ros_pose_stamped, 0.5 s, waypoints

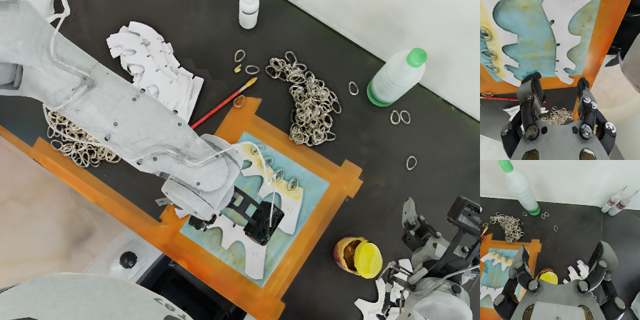R 455 -231 211, 80 15 -57, 18 -98 0, 120. L 236 78 76, -11 -9 -99, -99 -10 11, 62. Camera 237 13 927, 12 10 -99, 62 -78 0
right_pose: {position: {x: 0.4552, y: -0.2314, z: 0.2111}, orientation: {x: -0.884, y: -0.081, z: -0.459, w: 0.042}}
right_gripper: {position: 0.1202}
left_pose: {position: {x: 0.2361, y: 0.0777, z: 0.0763}, orientation: {x: 0.742, y: -0.667, z: -0.011, w: 0.068}}
left_gripper: {position: 0.0624}

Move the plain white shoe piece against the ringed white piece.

left_pose: {position: {x: 0.2212, y: 0.0651, z: 0.0801}, orientation: {x: 0.702, y: -0.708, z: -0.019, w: 0.071}}
left_gripper: {position: 0.0638}
